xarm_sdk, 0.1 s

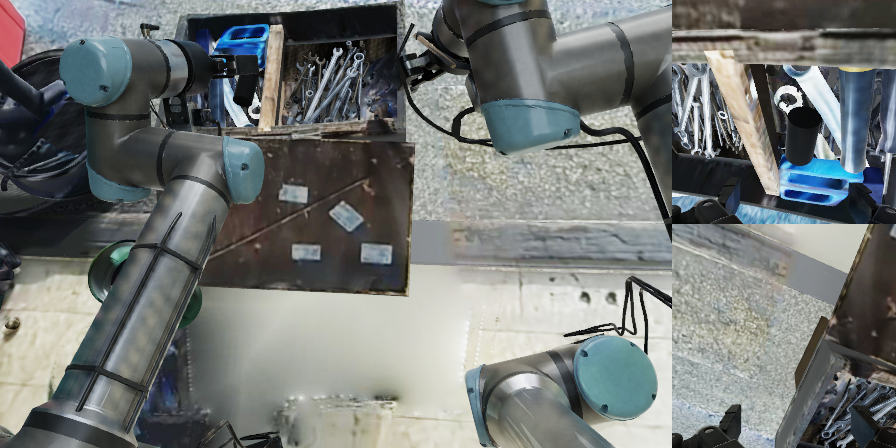R 433 -203 416, 34 0 -94, -2 100 0, 88. L 617 85 348, 49 -39 -78, 42 89 -19, 86. Camera 4 -7 1064, 38 1 -93, -28 -95 -13
right.set_servo_cartesian([432.6, -203.3, 416.4, -179.8, 19.6, -179.0])
right.set_gripper_position(850)
left.set_servo_cartesian([617.4, 85.0, 348.0, -166.3, 36.8, 163.2])
left.set_gripper_position(839)

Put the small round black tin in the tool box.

right.set_servo_cartesian([432.4, -203.4, 416.2, -179.7, 19.7, -178.9])
left.set_servo_cartesian([598.7, 165.4, 364.6, -170.3, 32.8, 165.9])
left.set_gripper_position(850)
